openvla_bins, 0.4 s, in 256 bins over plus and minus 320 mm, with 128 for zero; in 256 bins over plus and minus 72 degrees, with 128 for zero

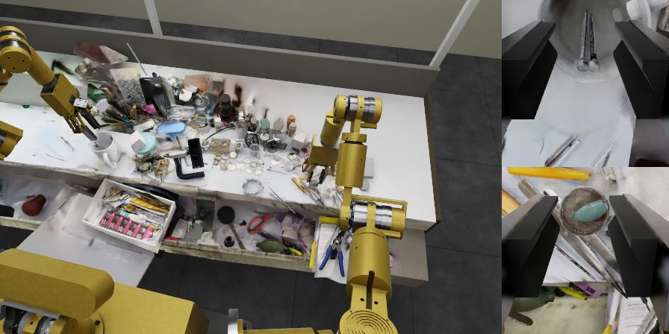R 215 40 1188, 0 50 87, 99 14 -8, 28. L -518 -118 1169, 15 50 85, -4 86 -50, 33. Camera 1099, 0 -50 -87

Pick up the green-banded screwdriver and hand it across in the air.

128 123 121 128 128 128 134 128 128 128 128 128 128 96
